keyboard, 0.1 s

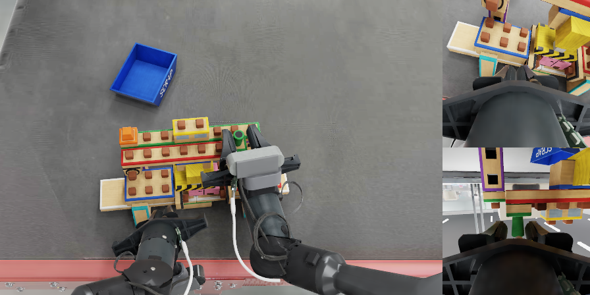R 53 629 353, -22 11 97, -98 -2 -22, 25. L -81 745 247, -2 71 70, 94 -22 25, 0. Camera 840, 3 88 47, 100 -3 0

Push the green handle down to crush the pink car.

R> x10 L> d2 f1 e1 j1
